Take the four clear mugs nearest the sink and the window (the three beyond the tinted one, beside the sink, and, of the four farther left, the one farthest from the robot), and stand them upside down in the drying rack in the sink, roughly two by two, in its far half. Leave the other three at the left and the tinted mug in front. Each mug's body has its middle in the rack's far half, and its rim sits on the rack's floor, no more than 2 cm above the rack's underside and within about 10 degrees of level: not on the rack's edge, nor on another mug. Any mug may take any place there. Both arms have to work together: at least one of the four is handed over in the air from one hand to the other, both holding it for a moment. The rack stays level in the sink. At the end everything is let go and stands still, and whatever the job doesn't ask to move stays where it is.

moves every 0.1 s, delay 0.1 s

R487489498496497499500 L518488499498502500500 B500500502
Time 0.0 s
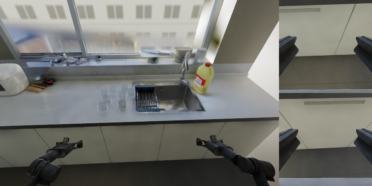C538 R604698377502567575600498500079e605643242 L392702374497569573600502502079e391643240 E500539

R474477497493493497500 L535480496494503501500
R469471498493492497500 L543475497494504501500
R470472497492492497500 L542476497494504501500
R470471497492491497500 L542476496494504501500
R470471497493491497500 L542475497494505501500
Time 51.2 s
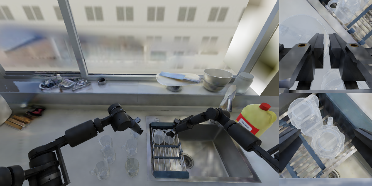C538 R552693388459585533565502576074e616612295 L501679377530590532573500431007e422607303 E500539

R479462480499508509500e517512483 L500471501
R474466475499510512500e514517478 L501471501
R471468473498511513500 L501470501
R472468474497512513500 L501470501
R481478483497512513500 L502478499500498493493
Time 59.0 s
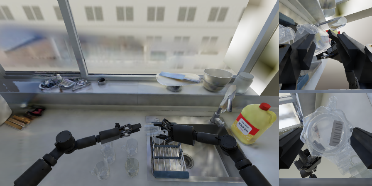C538 R522660366419537545523591466066e615635261 L501651363593508536518405474033e392636268 E500539

R506508502511496485490 L499510496502500510500
R506508502511495486490 L499509495501501510500
R505508501511494486490 L499509496502501509500
R505507501511494486490 L499509497502500509500e497500500
R505507502511493486490 L498509496501500510500
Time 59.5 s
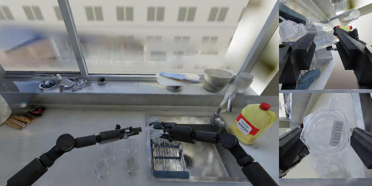C538 R525664366426549546549586488066e619633264 L501656361590523536534410473033e385634270 E500539

R505508502510493486490 L498509496502501510500
R506507501509493486490 L499509496502501510500
R506507501509492486490 L499508496501501509500
R505507502509491486490 L499508497502501509500
R505507502508490486490 L499508497501501510500
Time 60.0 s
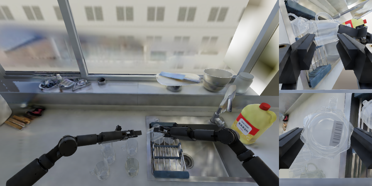C538 R528668367433559546570571511066e622630268 L500661359585538536549418471033e386634270 E500539

R505507501508490486490 L499507496501501510500
R505507501507490486490e498494512 L499507497502500509500
R505507501506490486490e496494513 L499507497501500509500
R505506502506490486490 L499507497501501509500
R505506502506489486490 L499507497501501509500
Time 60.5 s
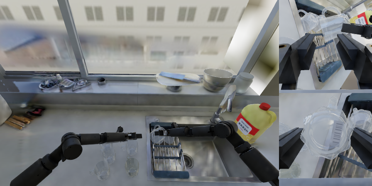C538 R531673367442570542581548533066e622626275 L500665357578551535562427470033e390635271 E500539

R504506502505488486490 L499506498501501510500
R504506501504488486490 L499505498501501510500
R504505502504488487490 L499505498501501509500
R504505502504488487490 L499505498500501509500
R504505501503488486490 L499504498500501509500
